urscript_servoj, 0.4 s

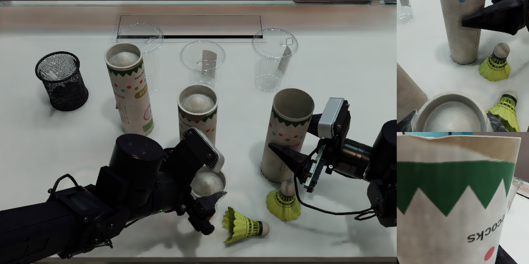R joints 3 115 46 65 -59 -6, 425 -130 116, 46 89 -4, 89 -46 1, 64. L joints -38 93 49 11 12 12, 334 1 108, 51 -67 -55, -81 -59 -3, 66. Camera -4 9 702, 59 1 -81, 1 -100 -1
servoj([0.0472, 2.0107, 0.8001, 1.1421, -1.0364, -0.0965]) # right
rq_move(69) # right
servoj([-0.6610, 1.6224, 0.8479, 0.1914, 0.2130, 0.2048]) # left
rq_move(63) # left

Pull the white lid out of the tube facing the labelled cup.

rq_move(187) # right
servoj([-0.5475, 1.8132, 0.6671, 0.5630, 0.3821, 0.2699]) # left
rq_move(82) # left
